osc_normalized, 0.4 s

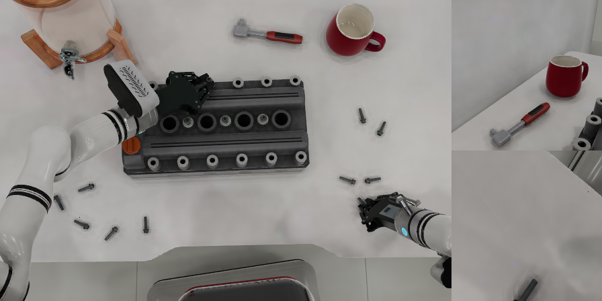R 209 -279 13, 29 19 -94, -56 83 0, 12. L 468 20 106, 46 -75 -47, -85 -52 0, 13. Camera 160 12 972, 20 -2 -98, -10 -99 0

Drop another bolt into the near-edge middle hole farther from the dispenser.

[-0.003, 0.008, 0.039, 0.017, 0.022, -0.033, 1.00, -0.014, 0.007, 0.038, 0.015, -0.001, -0.014, 0.26]
